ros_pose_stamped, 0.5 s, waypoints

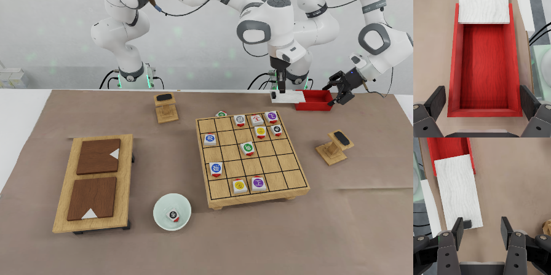R 266 259 141, 4 27 -96, 98 -17 -1, 50. L 229 480 45, 0 -55 -83, -100 0 1, 87. Camera 1052 -54 873, -59 1 -81, 0 100 2
right_pose: {position: {x: 0.2658, y: 0.2592, z: 0.1409}, orientation: {x: -0.760, y: -0.635, z: -0.103, w: 0.094}}
right_gripper: {position: 0.0499}
left_pose: {position: {x: 0.2293, y: 0.4797, z: 0.0453}, orientation: {x: 0.677, y: -0.677, z: 0.202, w: 0.206}}
left_gripper: {position: 0.0867}

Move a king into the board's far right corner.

right_pose: {position: {x: 0.3473, y: 0.2314, z: 0.1691}, orientation: {x: -0.845, y: -0.518, z: -0.118, w: 0.063}}
right_gripper: {position: 0.0498}
left_pose: {position: {x: 0.2240, y: 0.4737, z: 0.0958}, orientation: {x: 0.673, y: -0.682, z: 0.200, w: 0.205}}
left_gripper: {position: 0.0876}
